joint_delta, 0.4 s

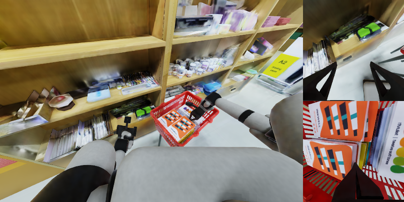R joints -21 49 -31 -97 17 63 -53, 451 -238 -463, -8 39 -92, 60 -72 -35, 0. L joints 45 20 4 -136 -4 39 1, 400 247 -495, 75 13 -64, 0 -98 -20, 89. Torso joints 571. Base. Camera 66 60 138, 70 1 -72, 1 -100 0

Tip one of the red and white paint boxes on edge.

R526519514437534536548500 B500500500
